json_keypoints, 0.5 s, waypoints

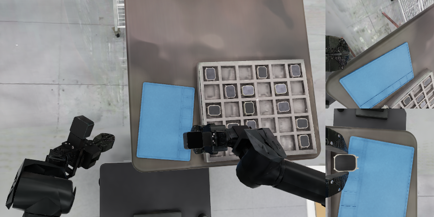R 282 -53 -89, -1 23 -97, 100 6 0, 39. L 294 228 -84, 28 -52 -81, -56 -77 30, 0. Camera 281 190 843, 12 -15 -98, -2 -99 14
{"right": {"points": [283.5, -81.5, 27.7, 252.7, -55.0, -88.9, 311.1, -51.6, -88.9]}, "left": {"points": [261.1, 290.0, 13.6, 288.7, 220.5, -80.8, 300.0, 235.9, -86.7]}}

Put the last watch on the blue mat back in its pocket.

{"right": {"points": [250.6, -182.7, 22.1, 225.0, -155.6, -94.5, 273.2, -153.0, -94.5]}, "left": {"points": [261.6, 291.4, 12.9, 288.7, 220.6, -80.7, 300.0, 235.9, -86.8]}}
